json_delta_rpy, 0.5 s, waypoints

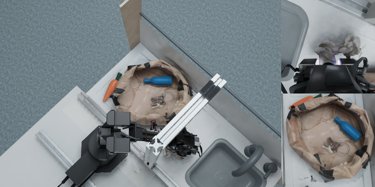R 178 -204 46, 1 -1 -100, -32 95 -1, 37. Camera -16 -181 1220, 20 18 -96, 66 -76 0

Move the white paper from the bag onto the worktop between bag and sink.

{"arm": {"position": {"x": -3.6, "y": 0.2, "z": -24.8}, "rotation": {"roll": 0.9, "pitch": 0.8, "yaw": -0.4}, "grip": 0.64}}
